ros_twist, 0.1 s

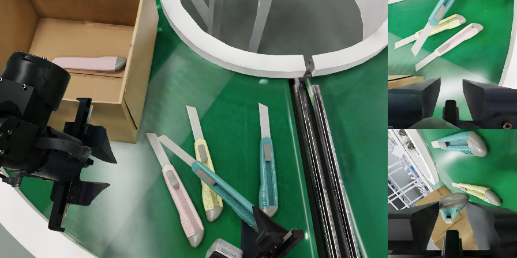R 363 -98 85, 86 32 -40, -50 34 -80, 36. L 386 130 179, 10 -33 -94, -99 1 -11, 29. Camera 266 -15 698, 37 5 -93, 13 -99 0

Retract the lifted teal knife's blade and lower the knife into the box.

right_twist: {linear: {x: -0.006, y: 0.096, z: 0.025}, angular: {x: -0.23, y: -0.62, z: 0.60}}
right_gripper: {position: 0.021}
left_twist: {linear: {x: -0.024, y: -0.003, z: -0.028}, angular: {x: -0.02, y: 0.17, z: -0.03}}
left_gripper: {position: 0.030}
